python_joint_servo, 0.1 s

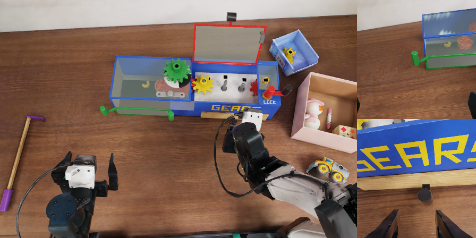R joints 26 83 21 20 16 29, 321 -147 62, 76 6 -65, -9 -97 -20, 34. L joints 0 1 8 -23 2 8, 225 241 170, 96 -3 -29, -7 -99 -13, 99. Camera 28 23 885, 37 -1 -93, -5 -100 -1
right.servo_j([0.447, 1.454, 0.374, 0.350, 0.284, 0.505])
right.gripper.move(0.034)
left.servo_j([-0.008, 0.015, 0.135, -0.409, 0.026, 0.136])
left.gripper.move(0.099)

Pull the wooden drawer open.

right.servo_j([0.400, 1.540, 0.426, 0.398, 0.233, 0.454])
